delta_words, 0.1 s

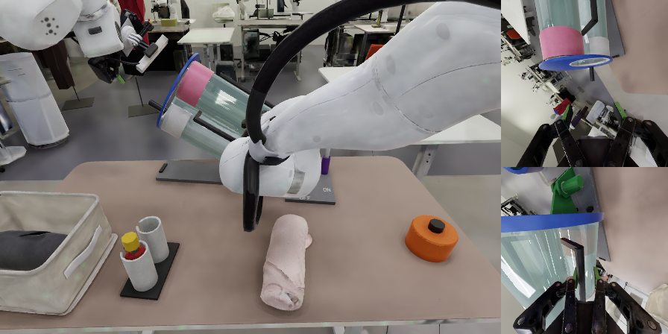R -42 393 666, -42 59 69, -42 55 -72, 36. L -287 173 684, -5 72 70, -45 60 -66, 86. Camera 568, -1 57 82, 100 2 0

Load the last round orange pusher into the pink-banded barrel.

R right 10 up 12 near 16 tipaway 0 open 1 L right 0 open 1
